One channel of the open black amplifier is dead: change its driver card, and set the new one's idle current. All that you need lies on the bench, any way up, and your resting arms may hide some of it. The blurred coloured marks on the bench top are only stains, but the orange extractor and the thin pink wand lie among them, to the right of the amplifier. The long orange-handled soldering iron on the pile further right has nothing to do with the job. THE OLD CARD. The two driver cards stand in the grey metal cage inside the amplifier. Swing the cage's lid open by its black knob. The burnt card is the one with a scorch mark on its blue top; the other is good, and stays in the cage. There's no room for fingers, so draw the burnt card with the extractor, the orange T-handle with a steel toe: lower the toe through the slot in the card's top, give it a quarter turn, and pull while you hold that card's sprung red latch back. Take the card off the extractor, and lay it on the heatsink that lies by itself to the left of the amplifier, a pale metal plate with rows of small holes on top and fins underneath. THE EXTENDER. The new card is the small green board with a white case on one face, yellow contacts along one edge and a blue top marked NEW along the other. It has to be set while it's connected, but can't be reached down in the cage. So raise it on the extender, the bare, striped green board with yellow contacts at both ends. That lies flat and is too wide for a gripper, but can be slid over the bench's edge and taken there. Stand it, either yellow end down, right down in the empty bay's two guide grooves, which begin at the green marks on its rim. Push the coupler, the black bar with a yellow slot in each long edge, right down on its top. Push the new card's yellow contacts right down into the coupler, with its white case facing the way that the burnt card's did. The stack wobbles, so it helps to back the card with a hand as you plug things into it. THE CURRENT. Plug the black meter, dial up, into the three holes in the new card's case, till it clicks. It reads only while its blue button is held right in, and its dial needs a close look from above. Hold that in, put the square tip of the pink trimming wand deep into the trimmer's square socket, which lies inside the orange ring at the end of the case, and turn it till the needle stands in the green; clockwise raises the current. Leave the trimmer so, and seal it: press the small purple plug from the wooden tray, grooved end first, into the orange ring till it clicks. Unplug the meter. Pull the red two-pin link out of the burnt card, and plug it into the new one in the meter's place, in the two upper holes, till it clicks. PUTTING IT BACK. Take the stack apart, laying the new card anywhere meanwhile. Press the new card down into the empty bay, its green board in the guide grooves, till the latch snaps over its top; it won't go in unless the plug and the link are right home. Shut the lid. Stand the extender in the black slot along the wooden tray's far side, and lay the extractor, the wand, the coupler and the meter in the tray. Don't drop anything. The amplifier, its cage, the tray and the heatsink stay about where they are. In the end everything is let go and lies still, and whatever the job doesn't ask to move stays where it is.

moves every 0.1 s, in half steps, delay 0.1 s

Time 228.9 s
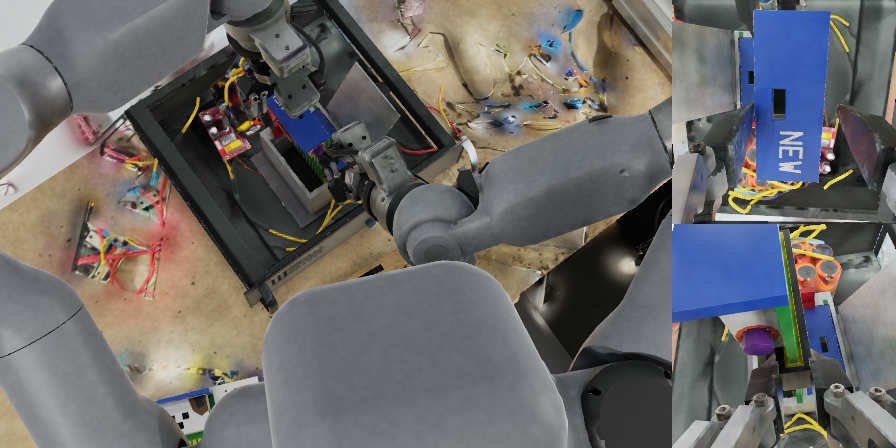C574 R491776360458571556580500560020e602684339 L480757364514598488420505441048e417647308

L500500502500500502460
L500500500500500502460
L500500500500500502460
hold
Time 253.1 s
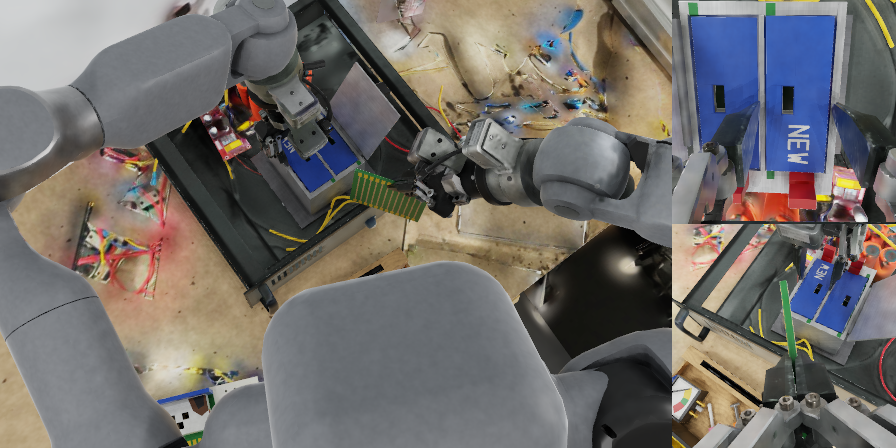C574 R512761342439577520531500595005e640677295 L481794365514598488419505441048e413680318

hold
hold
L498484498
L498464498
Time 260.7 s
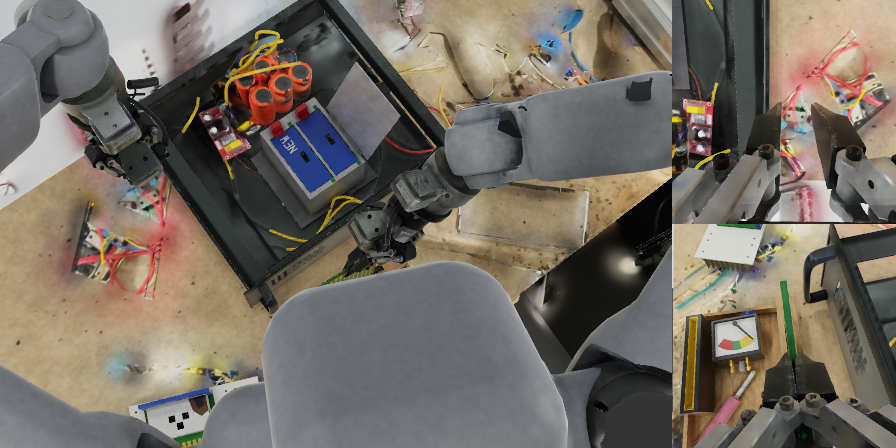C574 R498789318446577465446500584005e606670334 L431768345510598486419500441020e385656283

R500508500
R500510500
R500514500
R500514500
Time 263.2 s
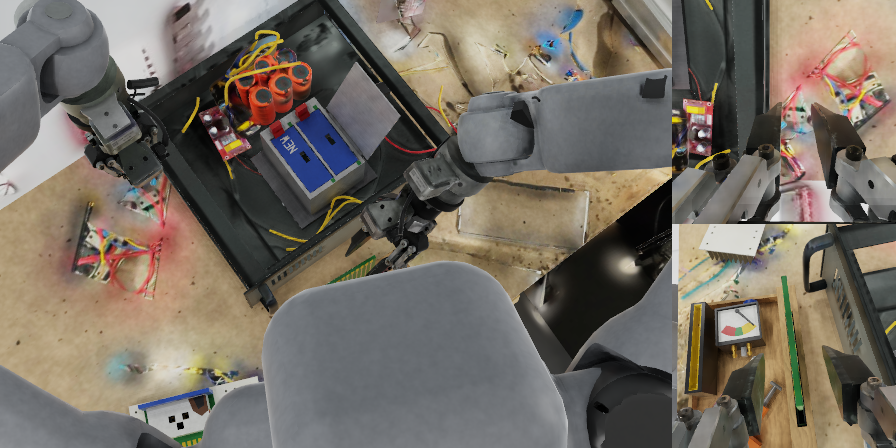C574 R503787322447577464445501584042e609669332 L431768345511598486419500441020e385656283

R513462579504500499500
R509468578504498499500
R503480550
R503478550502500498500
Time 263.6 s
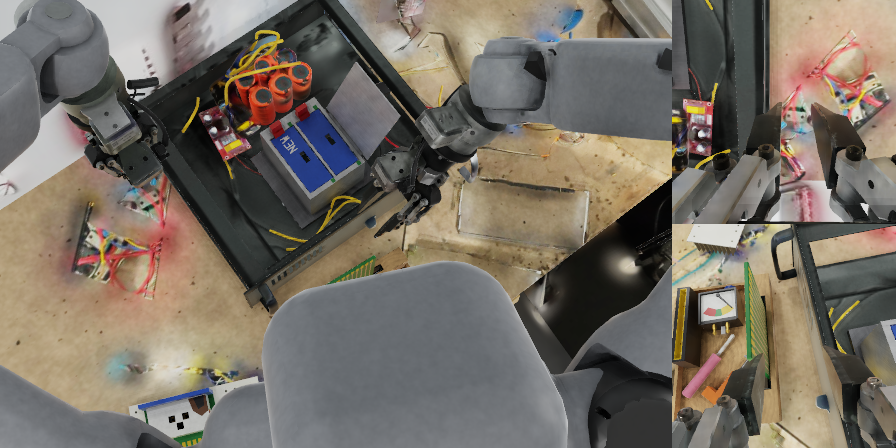C574 R506780336449578465444500583042e610665330 L431768345511598486419500441020e385656283

R510474556500498498500
R507468577505498497500
R503480550
R504478548e495500503
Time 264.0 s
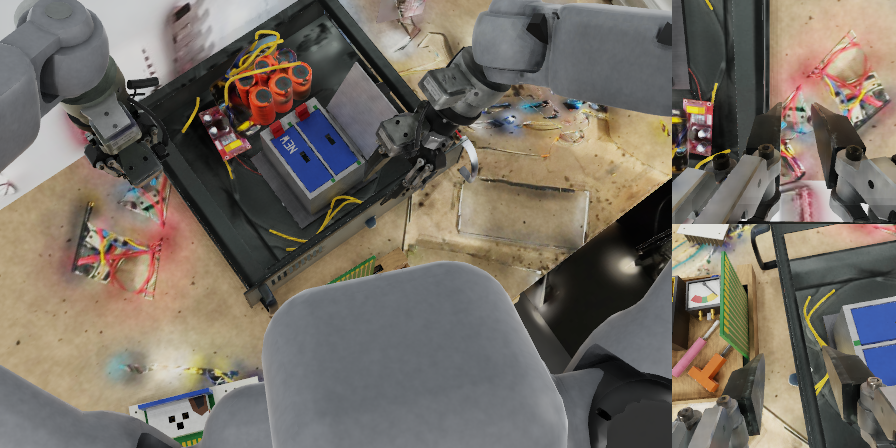C574 R508776346451580465443501583042e607663331 L431768345511598486419500441020e385656283

R508472555502498498500e493500505
R508468576
R502480548
R506482546502500498500
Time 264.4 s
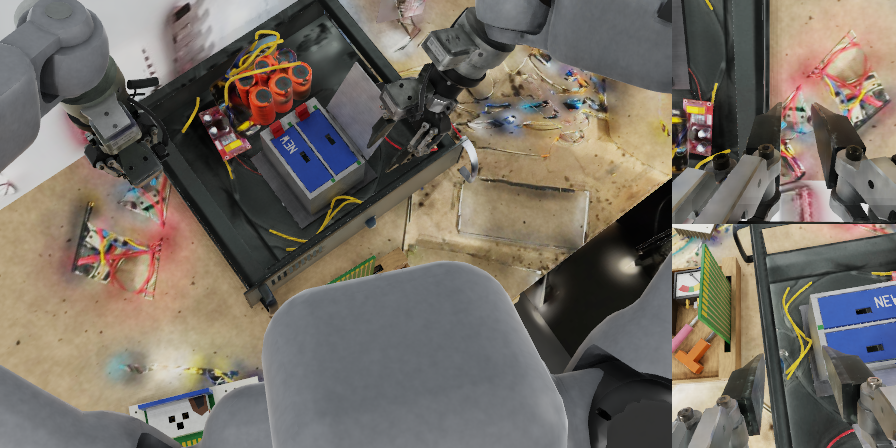C574 R510771357452581466443500582042e605663332 L431768345511598486419500441020e385656283

R509476553
R509468572502498498500
R504482548
R504492548502500498500
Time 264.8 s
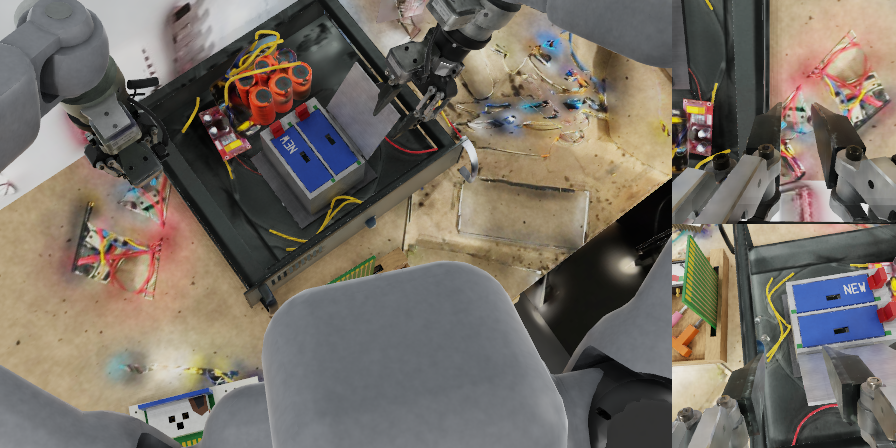C574 R512767368453582466442500581042e601662335 L431768345511598486419500441020e385656283

R510496557500498498500
R510494574503498497500
R506518565
R503534550
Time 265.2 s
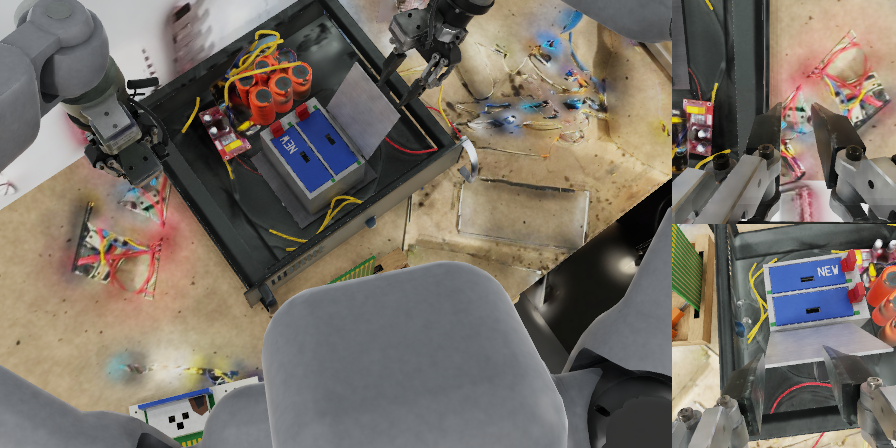C574 R513767379455583467440500580042e596664338 L431768345511598486419500441020e385656283

R505542532500500498500
R504532528
R500520518
R497518505
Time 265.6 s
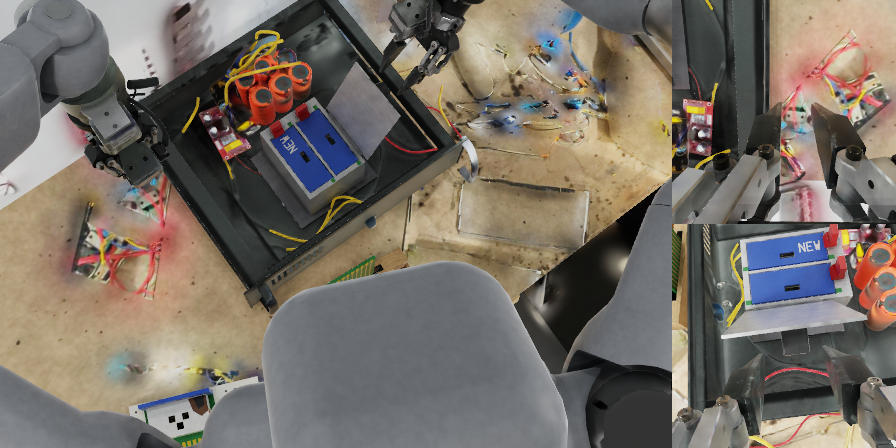C574 R514773386456584468440500580042e591669342 L431768345511598486419500441020e385656283

R491518496
R489518493
R491514494
R494512492
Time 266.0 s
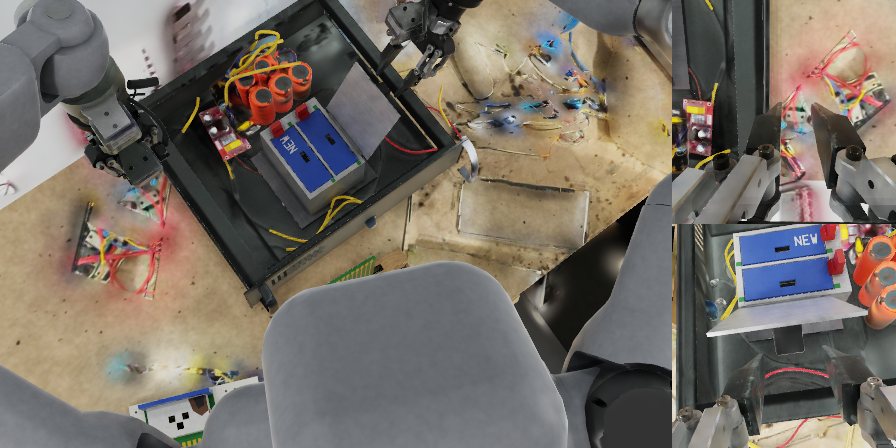C574 R513777386456584468441500581042e589671343 L431768345511598486419500441020e385656283

R494512492
R495512493e487498503
R495512495e487498505
R498506498
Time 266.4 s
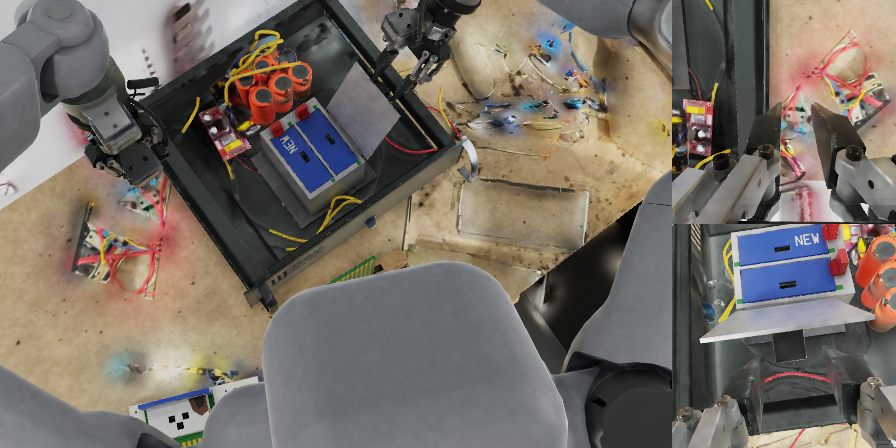C574 R512779385456584468441500580042e588671343 L431768345511598486419500441020e385656283

hold
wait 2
R488490489503498497500
R478478481506496493500
R465470472508496490500
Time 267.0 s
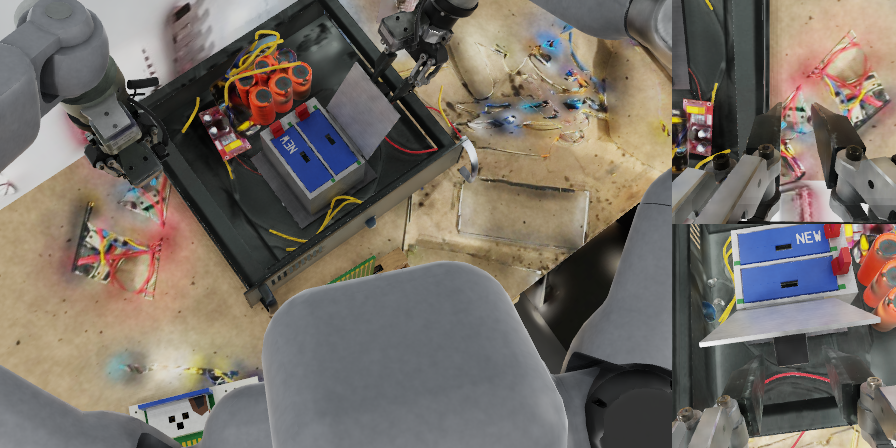C574 R511779384458585468440500580042e587669343 L431768345511598486419500441020e385656283

R462470469509498488500
R453472461509498488500
R450478458511496488500
R446488455511496486500
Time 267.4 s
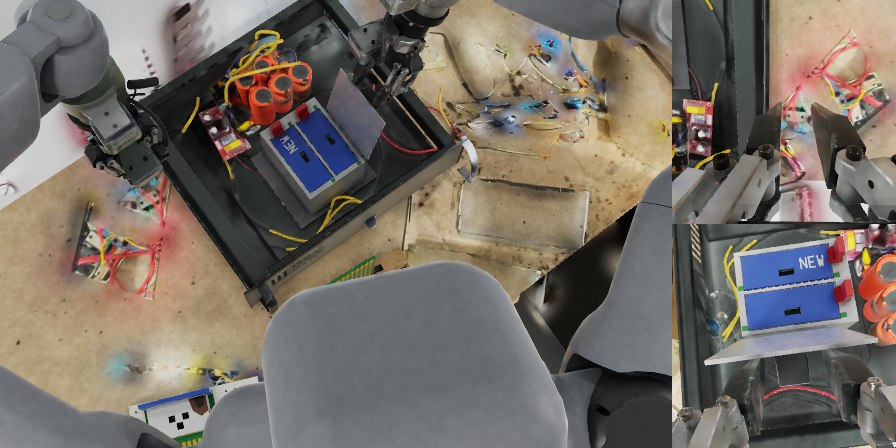C574 R503774379465590474440500580042e584660342 L431768345511598486419500441020e385656283

R445496453509498486500
R445508451509496486500
R445516453511496486500
R450526456511498486500
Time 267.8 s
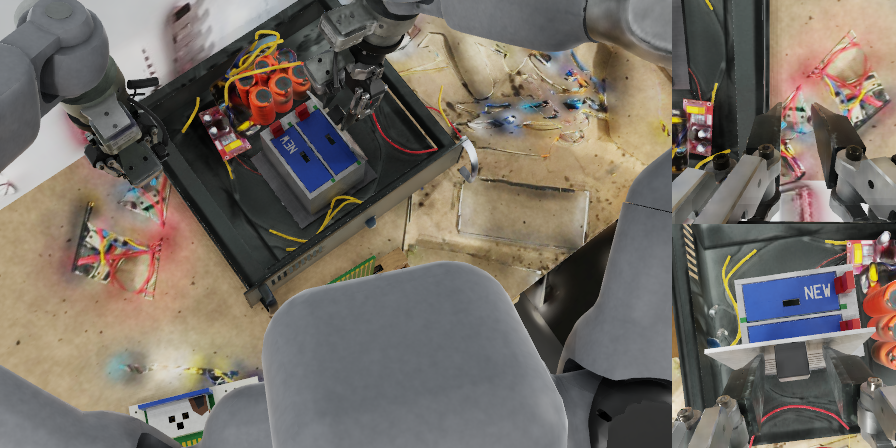C574 R493775371475595482440500580042e575655342 L431768345511598486419500441020e385656283

R454532457509498486500
R463540465507498487500e454518512
R466544468507496489500e460528516
R475546474507498489500
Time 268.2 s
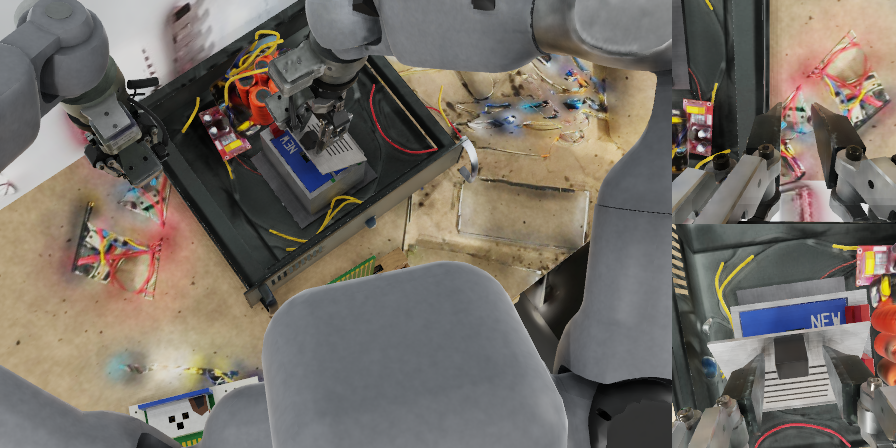C574 R485782365484598489440500580042e565654343 L431768345511598486419500441020e385656283

R481540477506498491500
R489526485503498495500
R494522488501500494500e494524509
R497522495503500495500e496526509
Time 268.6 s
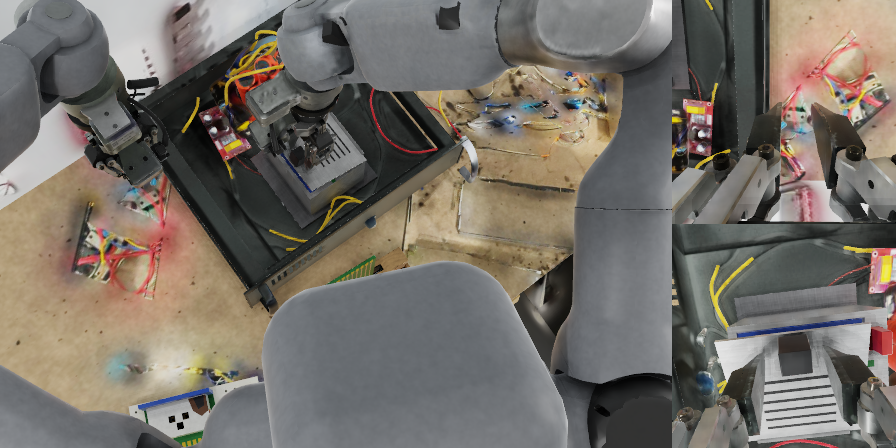C574 R482788362490599493439500579042e558658345 L431768345511598486419500441020e385656283

R492522490
R495512495
R498510498503500497500
R498510500
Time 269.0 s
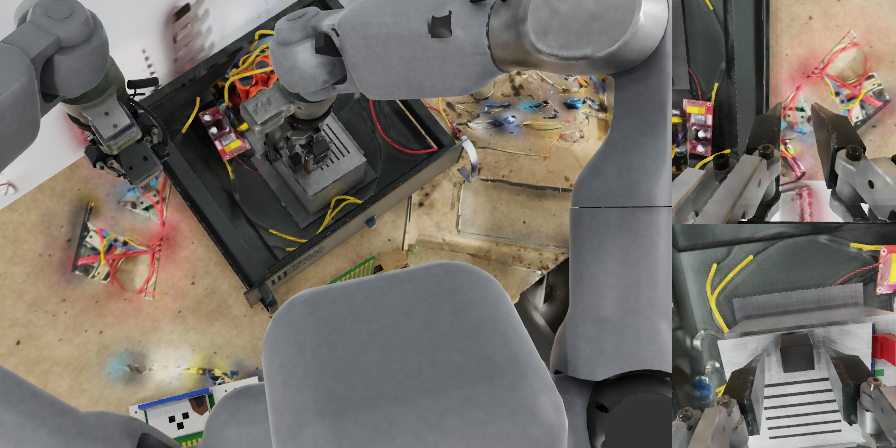C574 R481792362492599494439500580042e557662346 L431768345511598486419500441020e385656283

R497514497
R500510498500500498500
R502512498
R502512500503500497500e501518504
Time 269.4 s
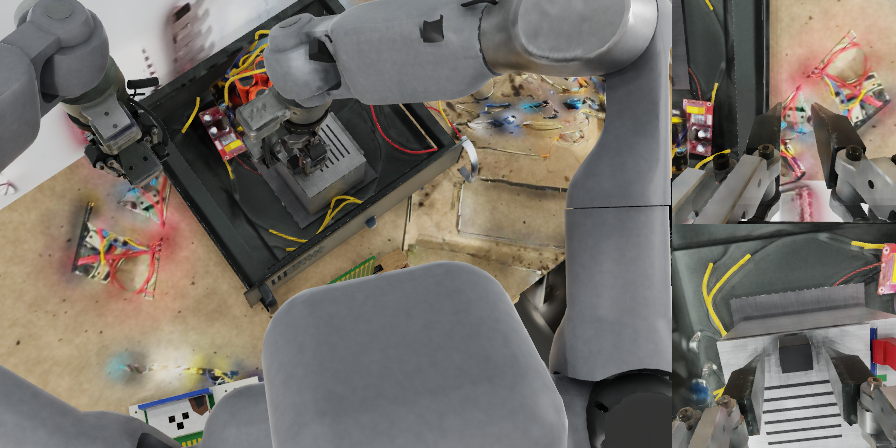C574 R481793361493600495439500579042e556663346 L431768345511598486419500441020e385656283

R502510500e503518505
R497504495
R501504494
R503504495
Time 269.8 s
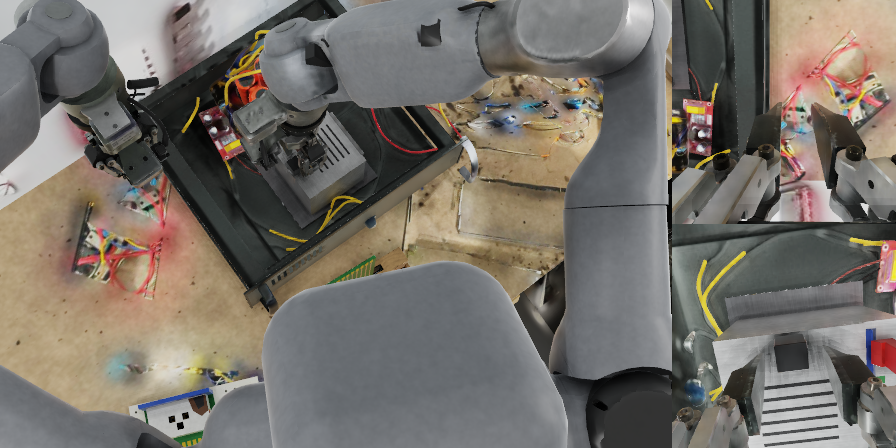C574 R480794362494600497439499579042e556664347 L431768345511598486419500441020e385656283

R503504495
R503504495
R503504495
R503504497
R503504497
R503476497
R502448498
R503426503
R506422501
R524430475
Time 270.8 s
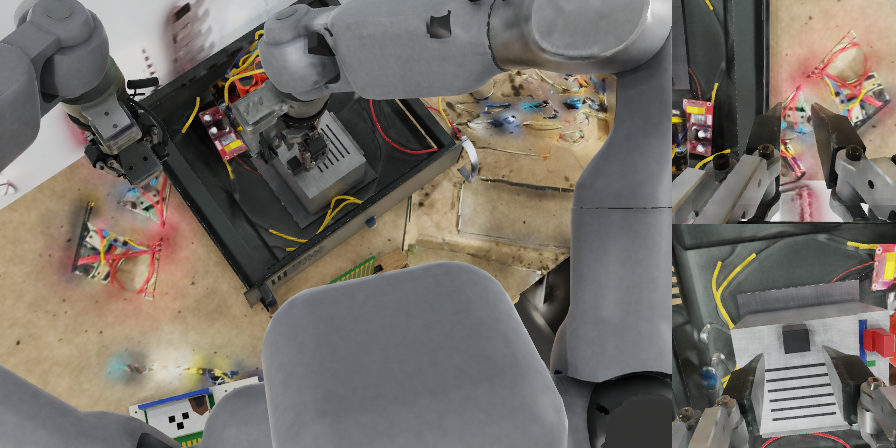C574 R482785361495600496439501579042e559659345 L431768345511598486419500441020e385656283

R537434453
R543448444
R538458449
R535468454e529448470
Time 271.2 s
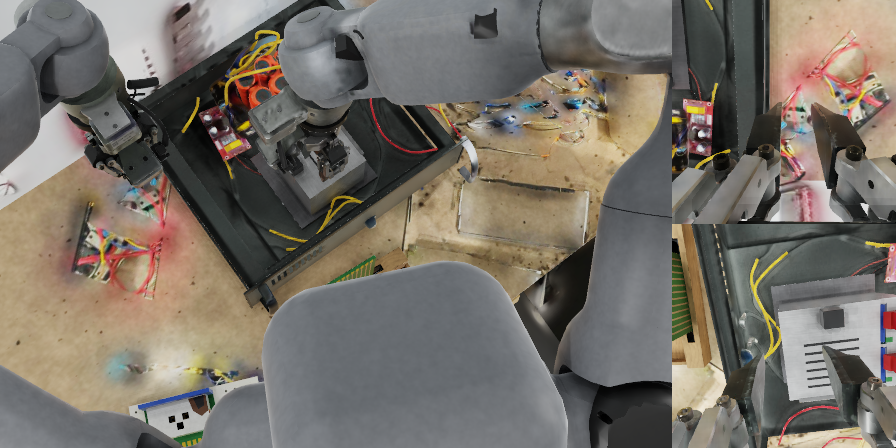C574 R489775352495600496439500580042e567650341 L431768345511598486419500441020e385656283

R521478472e508452473
R522484482
R519484480
R519484480e506464475
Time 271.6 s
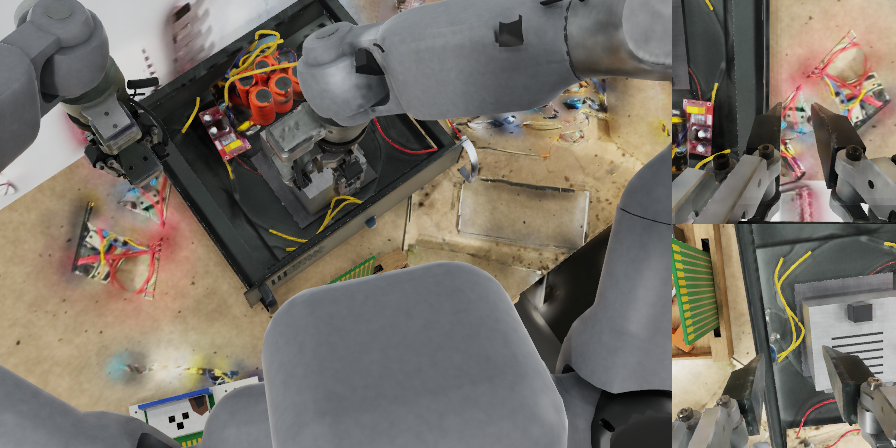C574 R493771346495600496439500579042e571643336 L431768345511598486419500441020e385656283

R514486485e498460473
R514488491
R510490490
R508492492
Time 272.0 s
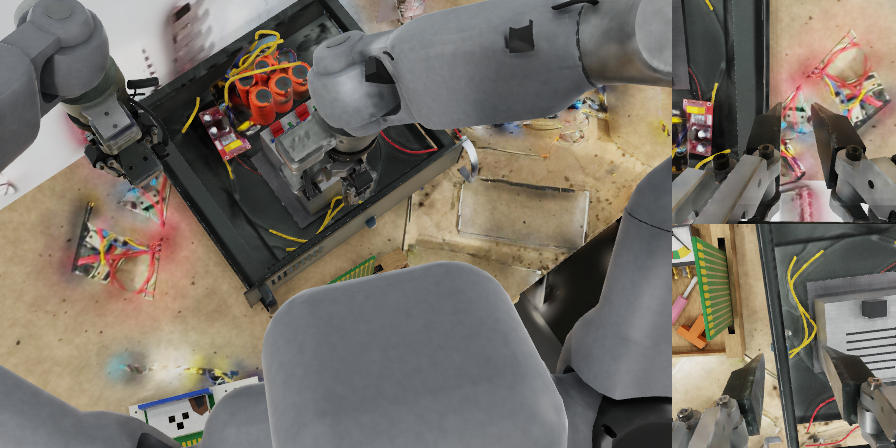C574 R496769342495600496439500579042e571637333 L431768345511598486419500441020e385656283

R508492492e493470478
R508492492e489466475
R511492496
R507494497
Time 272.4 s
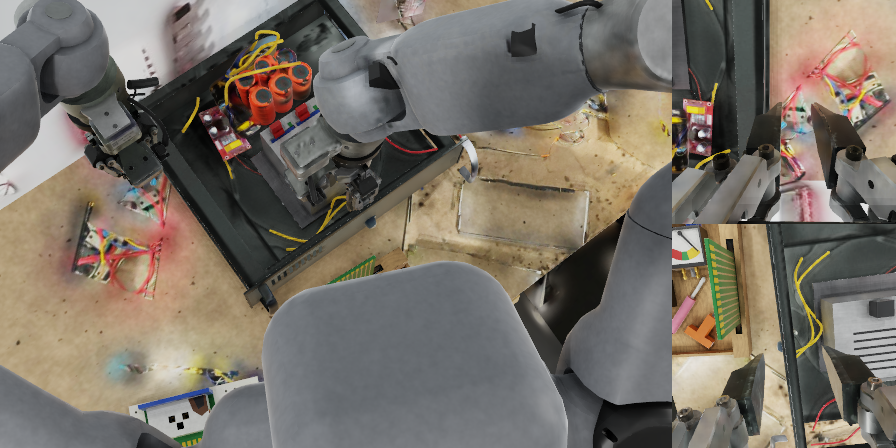C574 R497768340495600496439500579042e570634330 L431768345511598486419500441020e385656283

R502496498
Re498490491
Re496490491
hold
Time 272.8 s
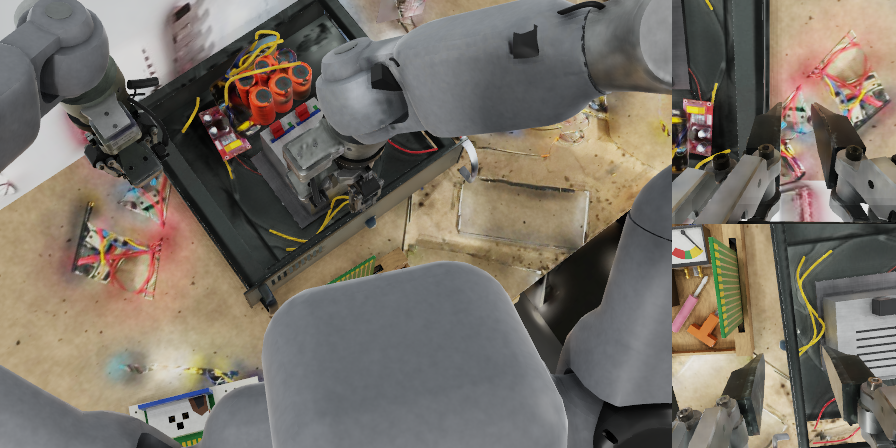C574 R498767340495600496439500580042e570633329 L431768345511598486419500441020e385656283

hold
hold
hold
hold
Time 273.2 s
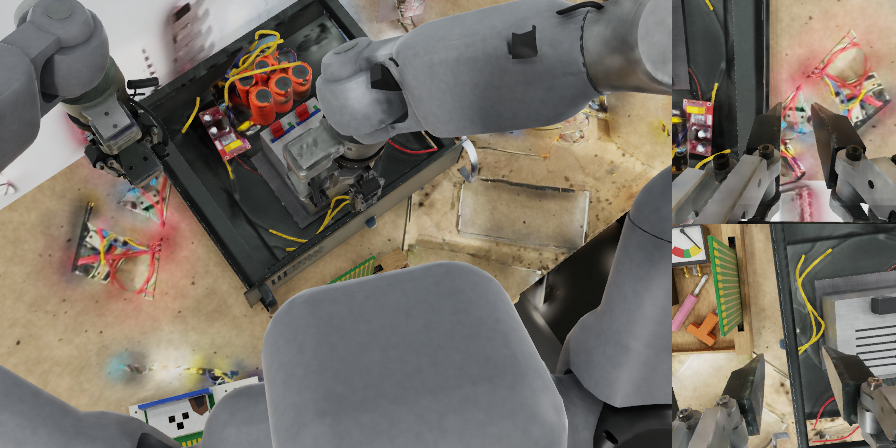C574 R498767340495600496439500580042e570632329 L431768345511598486419500441020e385656283

hold
hold
hold
hold
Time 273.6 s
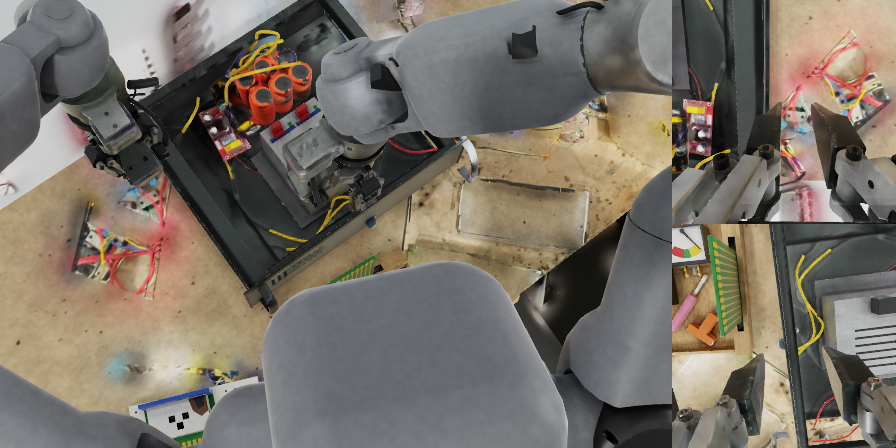C574 R498767340495600496439500579042e570632329 L431768345511598486419500441020e385656283

hold
hold
hold
hold
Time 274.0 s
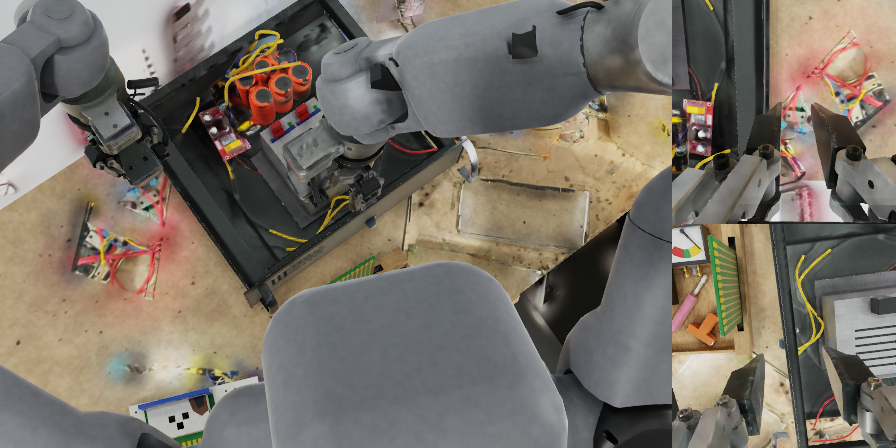C574 R498767340495600496439500579042e570632329 L431768345511598486419500441020e385656283

done
